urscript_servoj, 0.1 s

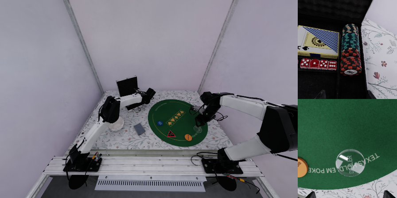R joints 8 81 57 -62 -3 -23, 238 -360 91, 5 4 -100, 51 -86 -1, 79. L joints -43 149 131 -41 -49 -66, 523 96 75, 76 33 -55, 51 -83 20, 47. Camera -162 2 651, 77 2 -64, 1 -100 -1
servoj([0.1408, 1.4205, 0.9903, -1.0852, -0.0437, -0.3991]) # right
rq_move(42) # right
servoj([-0.7454, 2.6061, 2.2849, -0.7101, -0.8632, -1.1477]) # left
rq_move(128) # left

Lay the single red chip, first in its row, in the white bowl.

rq_move(40) # right
servoj([-0.7084, 2.7206, 2.4701, -0.7355, -0.8428, -1.0951]) # left
rq_move(129) # left
